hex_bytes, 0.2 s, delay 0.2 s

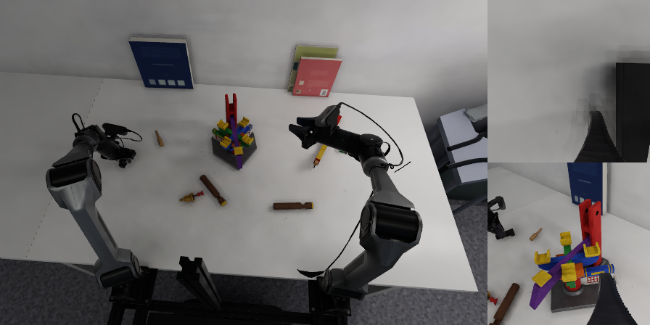R 174 691 545, -76 29 58, 63 13 77, 36. L -432 927 562, 6 97 24, 97 0 -23, 45. Camera 948, 2 86 51, 100 -2 0

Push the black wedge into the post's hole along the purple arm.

800800800800800800A497FE7FE7FB8048087FB8ED
